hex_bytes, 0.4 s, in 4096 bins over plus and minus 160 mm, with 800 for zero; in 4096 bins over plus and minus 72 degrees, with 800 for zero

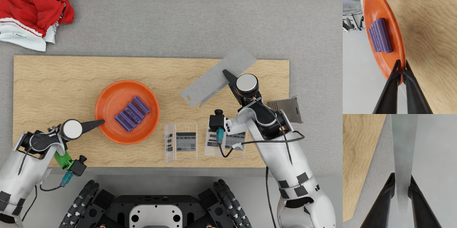R 150 691 80, -41 60 69, -36 -80 48, 16. L -137 750 -25, 78 56 28, -52 83 -20, 4. Camera 830, 4 100 0, 100 -4 0

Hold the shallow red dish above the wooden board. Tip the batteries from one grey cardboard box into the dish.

9A05F3A6C8B97D3828A627FC84682F800800800FFF
